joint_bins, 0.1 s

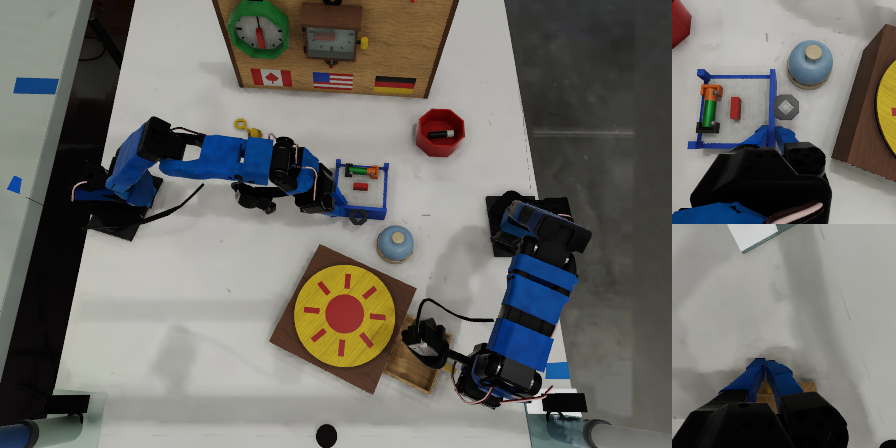R joints -66 33 -27 83 2, -245 -218 34, -1 0 -100, -93 36 1, 0. L joints -13 44 -37 52 -88, -9 -34 37, 0 -51 -86, -100 2 -1, 6. Camera -258 -45 623, 37 2 -93, 7 -100 0

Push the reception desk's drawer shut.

129 128 126 129 128 0 128 128 128 128 128 0
